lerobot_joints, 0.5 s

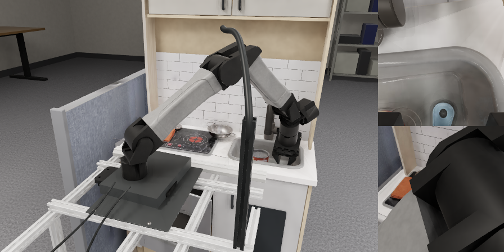R joints -46 146 102 -23 -21 -35, 389 -348 28, 52 -2 -86, -10 -99 -4, 26. Camera -578 -332 554, 87 29 -39, 32 -95 0
{"j1.pos": -45.9, "j2.pos": 145.8, "j3.pos": 102.3, "j4.pos": -22.9, "j5.pos": -21.2, "j6.pos": -34.7, "grip.pos": 36}

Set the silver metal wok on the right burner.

{"j1.pos": -48.3, "j2.pos": 126.4, "j3.pos": 79.6, "j4.pos": -8.2, "j5.pos": -11.7, "j6.pos": -20.2, "grip.pos": 38}
